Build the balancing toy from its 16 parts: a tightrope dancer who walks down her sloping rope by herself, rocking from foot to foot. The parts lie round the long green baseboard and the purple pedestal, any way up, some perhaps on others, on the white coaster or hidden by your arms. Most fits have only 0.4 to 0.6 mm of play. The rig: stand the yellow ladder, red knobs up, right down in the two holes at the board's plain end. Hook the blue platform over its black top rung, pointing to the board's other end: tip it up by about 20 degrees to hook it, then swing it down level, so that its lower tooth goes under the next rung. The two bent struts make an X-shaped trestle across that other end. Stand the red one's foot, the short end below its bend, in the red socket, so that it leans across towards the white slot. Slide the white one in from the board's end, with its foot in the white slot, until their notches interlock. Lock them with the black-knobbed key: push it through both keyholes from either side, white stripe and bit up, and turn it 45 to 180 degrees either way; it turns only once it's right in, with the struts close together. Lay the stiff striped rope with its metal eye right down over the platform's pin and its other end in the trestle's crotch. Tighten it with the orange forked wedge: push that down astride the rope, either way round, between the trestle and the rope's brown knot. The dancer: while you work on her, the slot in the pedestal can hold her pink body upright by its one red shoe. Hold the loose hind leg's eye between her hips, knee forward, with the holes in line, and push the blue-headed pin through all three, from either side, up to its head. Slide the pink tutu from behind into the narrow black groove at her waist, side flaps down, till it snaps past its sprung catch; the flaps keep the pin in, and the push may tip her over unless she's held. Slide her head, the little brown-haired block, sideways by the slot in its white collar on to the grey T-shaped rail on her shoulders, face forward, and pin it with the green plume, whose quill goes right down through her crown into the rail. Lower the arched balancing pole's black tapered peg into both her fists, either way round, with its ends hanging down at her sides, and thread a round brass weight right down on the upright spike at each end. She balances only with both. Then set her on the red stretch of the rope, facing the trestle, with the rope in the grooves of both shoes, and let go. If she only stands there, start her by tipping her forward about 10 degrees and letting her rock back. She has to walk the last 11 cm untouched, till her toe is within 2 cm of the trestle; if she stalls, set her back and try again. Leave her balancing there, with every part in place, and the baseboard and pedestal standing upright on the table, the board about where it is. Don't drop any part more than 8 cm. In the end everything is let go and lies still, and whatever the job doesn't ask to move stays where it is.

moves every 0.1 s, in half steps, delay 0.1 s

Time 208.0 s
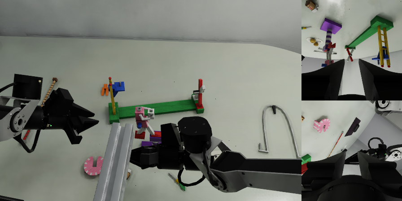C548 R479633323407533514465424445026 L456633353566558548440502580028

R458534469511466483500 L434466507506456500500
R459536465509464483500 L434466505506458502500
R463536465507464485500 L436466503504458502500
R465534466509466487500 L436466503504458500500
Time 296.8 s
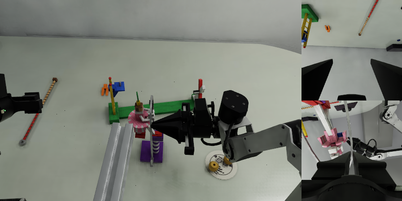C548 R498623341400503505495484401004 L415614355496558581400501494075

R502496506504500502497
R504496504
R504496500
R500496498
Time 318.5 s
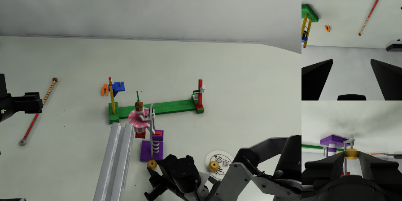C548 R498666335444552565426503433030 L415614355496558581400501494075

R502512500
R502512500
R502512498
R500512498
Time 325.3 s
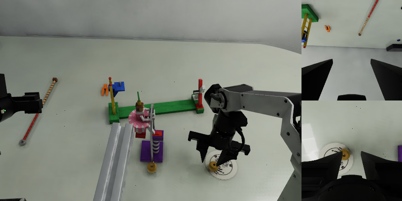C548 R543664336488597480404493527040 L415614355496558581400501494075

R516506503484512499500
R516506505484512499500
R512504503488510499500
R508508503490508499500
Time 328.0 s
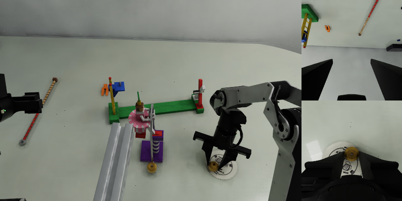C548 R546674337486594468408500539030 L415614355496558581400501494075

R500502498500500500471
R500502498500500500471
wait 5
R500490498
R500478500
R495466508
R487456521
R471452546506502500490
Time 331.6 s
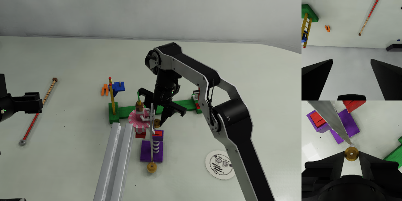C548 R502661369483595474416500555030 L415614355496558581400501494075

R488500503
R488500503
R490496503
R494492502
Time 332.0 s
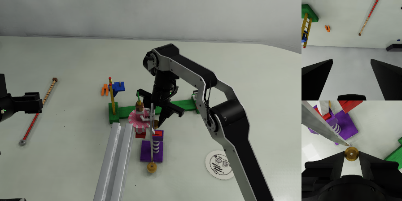C548 R501662369484595474416501555030 L415614355496558581400501494075

R494490502
R496490502
R496490502
R496490502
R498492500
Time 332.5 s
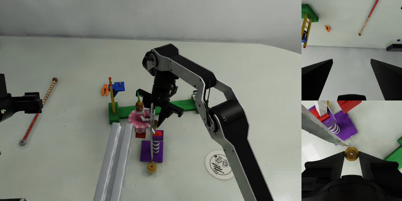C548 R500662369483595475416500555030 L415614355496558581400501494075

R498494500
hold
hold
hold
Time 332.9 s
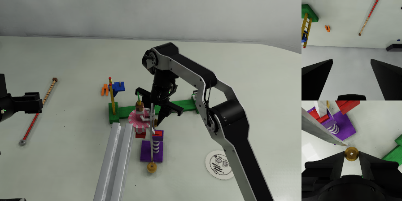C548 R500661369483595475416499555030 L415614355496558581400501494075

R502504500
R504508500
R504510500
R504510502
R504508502
R502508502
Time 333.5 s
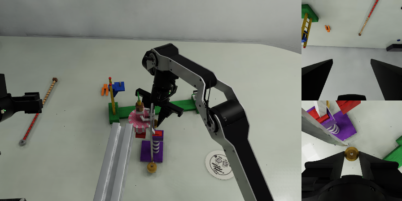C548 R500662369483595475416499555030 L415614355496558581400501494075

R502508500
R504508502
R504508500
R502508498
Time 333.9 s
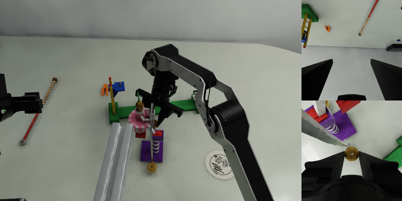C548 R500662369483595475416499555030 L415614355496558581400501494075

R500506496
R498504498
R500504500
R500504502
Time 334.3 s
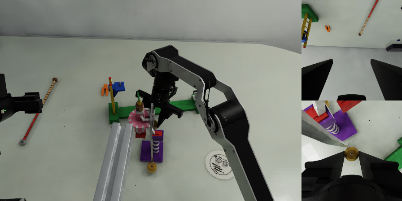C548 R500663369483595475416500555030 L415614355496558581400501494075

R502506502
R506506504
R506508504
R504508502
R500508500
R498508496
R498508498
R500508498
R502506502
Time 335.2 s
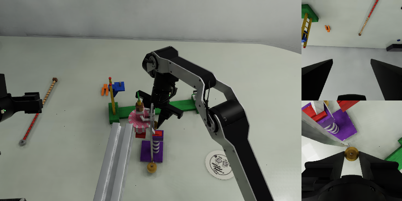C548 R500664369483595475416499555030 L415614355496558581400501494075

R506506504
R504506504
R504506502
R502504502
R502504502
R502504500
R502504502
hold
R500506500
R500510498500498498490
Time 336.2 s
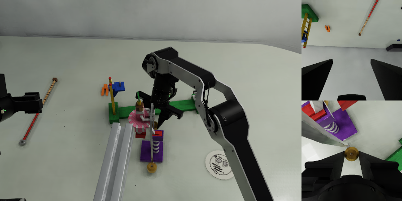C548 R500665369483595475416500554030 L415614355496558581400501494075

R500510500
R502512500
R502512500
R502510500
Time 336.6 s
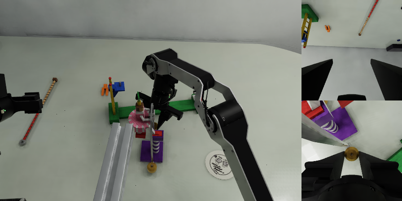C548 R500667369483595475416500554030 L415614355496558581400501494075

R500510498
R500510498
R502512500
R504512502
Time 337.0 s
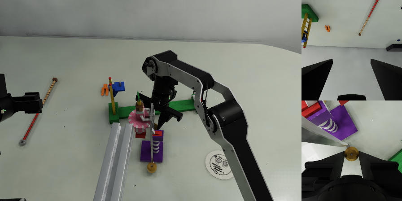C548 R500668369483595475416500554030 L415614355496558581400501494075

R504512502
R504512502
R502512500
R500512498
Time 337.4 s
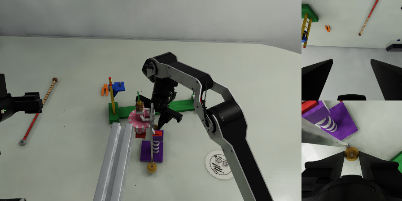C548 R500670369483595474416500554030 L415614355496558581400501494075

R500508500
R500506502
R500504502
R500504502
R500504502
R500504502
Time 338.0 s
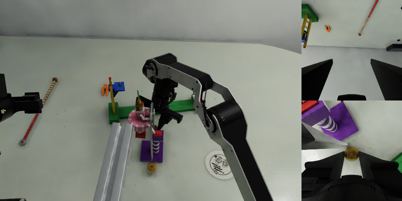C548 R500670369483595474416500554030 L415614355496558581400501494075

R498502502
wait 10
R500502500500502500514
R500500498500500500512
R502498498500500500509
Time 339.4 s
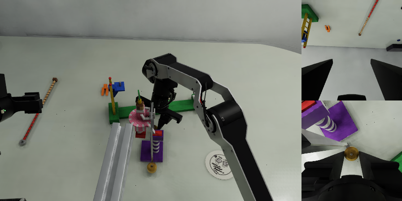C548 R499671370483596476416498554040 L415614355496558581400501494075

R503492490
R501492492
R502494494
R502494494
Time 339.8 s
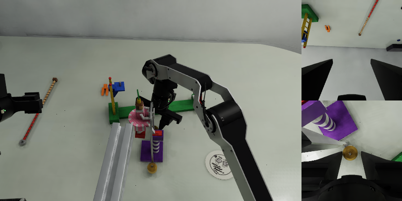C548 R500671370483596476416499554040 L415614355496558581400501494075

R502494496
R500494496
R498496498
hold
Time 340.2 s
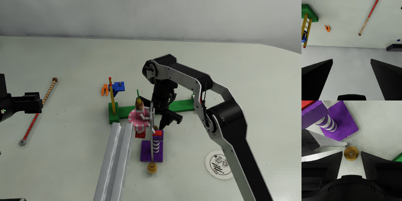C548 R500671369484595475416500554040 L415614355496558581400501494075

hold
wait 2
R502490504 L493518513498502500500
R507478508 L484536527496504500500
R507468512 L475558536492502501488
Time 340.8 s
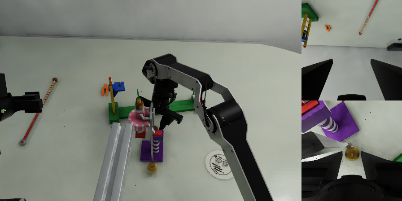C548 R500669369484595474416501554040 L414615357498557582400501497075

R511464513504500500500 L467572537490500501488
R509466513 L470566532490500499493
R515468509508498499500 L468568530490500499489
R521468507512496497500 L466570533490502499490
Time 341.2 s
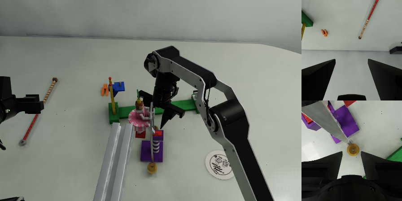C548 R502663370485596475415500553040 L410625364499559581400500499060

R524466502512498497500 L464578533488502499494
R516474501508498499500 L474560522490500499500
R526476496512498497500 L476562522490500499490
R536474493516496493500 L474564530492504499490
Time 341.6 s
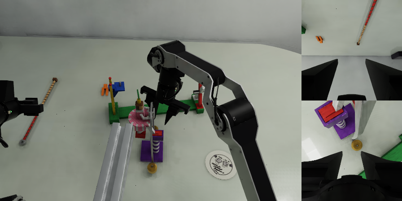C548 R506658370487597482415498552040 L405635370500562578400499501051

R541468487518496493500 L468576532490504497494
R527472492514498497500 L475564520490500497500
R533472490516496497500 L475564520490500499490
R545470487520494493500 L474566528490504499490
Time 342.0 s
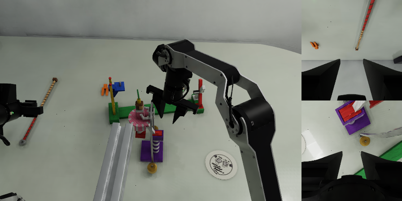C548 R512654368491599491413497549040 L400645376502564577400499503041

R553466480521496490500 L470574532490504497494
R535470487518498495500 L476558524492500497500
R541466485520496495500 L478560522492500499492
R553462482523494492500 L476564528492504501492
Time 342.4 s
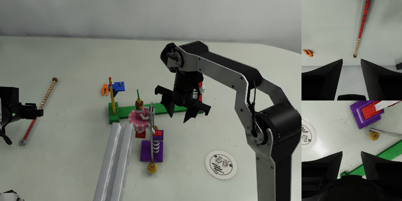C548 R521649365497600503411496546040 L396655381503567574400499505033

R557462478523496492500 L476566528492504499495
R557456480525496492500 L480560522492502497494
R561456478527494492500 L481554517494502496495
R557460478525494492500 L485544515496502498500
